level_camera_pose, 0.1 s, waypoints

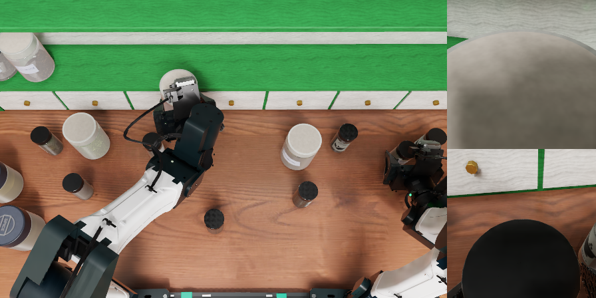R 433 856 311, -2 45 89, 100 0 2, 71. L -93 715 387, -23 37 90, 97 5 23, 80. Camera 906, 0 93 36, 100 0 0
R608714328498545589600500502071 L477679347477537590597505523080

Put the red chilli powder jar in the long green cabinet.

R608714328498545589600501502072 L474669352482533593598502518067
